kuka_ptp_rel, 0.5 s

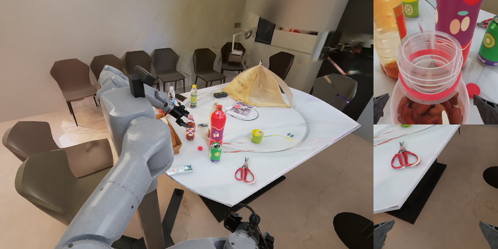R joints 5 49 -33 -119 51 7 34, 248 -399 169, 74 32 -60, 37 -93 -3, 82. L joints 51 -5 -16 -99 -63 -2 -24, 420 272 123, 57 -59 -57, -72 -70 0, 83. Camera -108 -557 795, 42 71 -57, 86 -51 0

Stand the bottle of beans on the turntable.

L: PTP_REL {A1 1.63, A2 0.19, A3 -1.81, A4 -0.06, A5 0.16, A6 0.11, A7 -0.17}
L: GRIP(42.8)
